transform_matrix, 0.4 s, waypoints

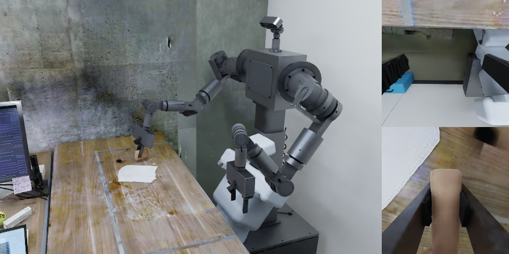R 691 -214 49, 30 -3 -95, 28 -95 12, 22. L 412 531 96, -2 0 -100, 1 -100 0, 96. Camera 1023 1617 893, -32 -88 -34, -94 34 0
right matrix: 0.911 0.283 0.300 0.691 0.306 -0.951 -0.033 -0.214 0.276 0.122 -0.953 0.049; gripper: 0.022
left matrix: 1.000 0.015 -0.019 0.412 0.015 -1.000 0.005 0.531 -0.019 -0.005 -1.000 0.096; gripper: 0.096

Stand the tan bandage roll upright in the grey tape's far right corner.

right matrix: 0.910 0.284 0.302 0.691 0.309 -0.951 -0.034 -0.215 0.277 0.125 -0.953 0.061; gripper: 0.013
